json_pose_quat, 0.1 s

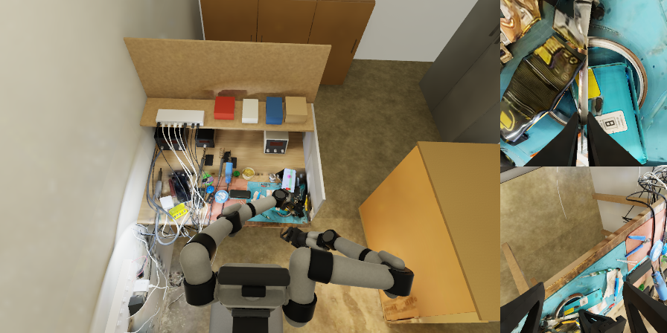R 247 -165 140, 19 54 -82, 25 78 57, 67. L 467 -155 24, 6 -4 -100, -83 55 -7, 7. Camera -110 21 1369, 51 0 -86, 5 -100 3
{"right": {"position": [0.247, -0.165, 0.140], "rotation": [0.051, 0.151, 0.942, 0.297], "gripper": 0.067}, "left": {"position": [0.467, -0.155, 0.024], "rotation": [0.016, -0.473, 0.880, -0.032], "gripper": 0.007}}

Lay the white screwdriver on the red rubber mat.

{"right": {"gripper": 0.068}, "left": {"position": [0.466, -0.154, 0.028], "rotation": [0.017, -0.476, 0.879, -0.031], "gripper": 0.000}}
